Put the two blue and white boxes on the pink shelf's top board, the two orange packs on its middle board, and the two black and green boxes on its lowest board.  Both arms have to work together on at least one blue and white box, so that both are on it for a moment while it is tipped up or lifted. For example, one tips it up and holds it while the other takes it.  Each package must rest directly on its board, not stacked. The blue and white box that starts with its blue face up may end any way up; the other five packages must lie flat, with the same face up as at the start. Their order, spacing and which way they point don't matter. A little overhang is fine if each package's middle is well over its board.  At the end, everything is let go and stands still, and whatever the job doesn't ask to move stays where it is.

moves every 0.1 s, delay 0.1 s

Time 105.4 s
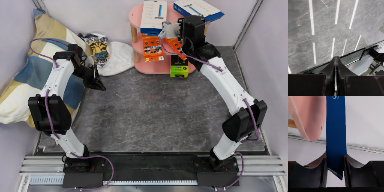C559 R553628418514516598494402517027 L447693376551584516584447514000

R509464496514501507490
R509467496513502506490
R509469496512502506490
R508473495510502505490
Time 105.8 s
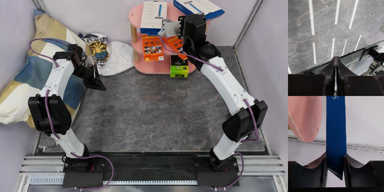C559 R553625418513512598496401513027 L447693376551584516584447514000

R506479495508501504490
R504486495505501502490
R503493497503501501490
hold
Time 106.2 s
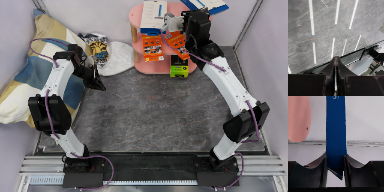C559 R554619417514505599500400505027 L447693376551584516584447514000

R500505501
R500508501
R500508502
R500508502
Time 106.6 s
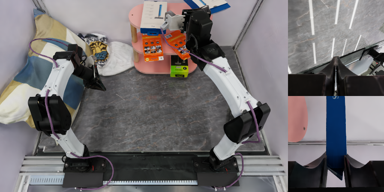C559 R555617417514503599501400503027 L447693376551584516584447514000

R499508502
R499508502
R499508502
R499507502
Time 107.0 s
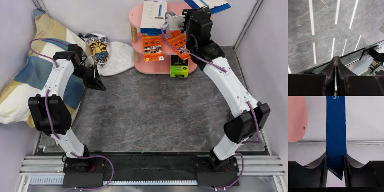C559 R555617417514503599500400503027 L447693376551584516584447514000

R499507502
R499507502
R499506502
R499504501
R499502501
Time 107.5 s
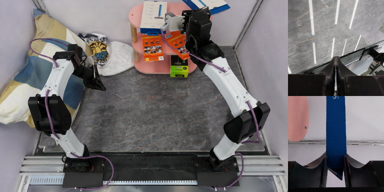C559 R555619417515504599500400504027 L447693376551584516584447514000

R499502501
R499502501
R499511506501498501490
R499520512503497503490
R500531516503498502490
R501530516504498503490
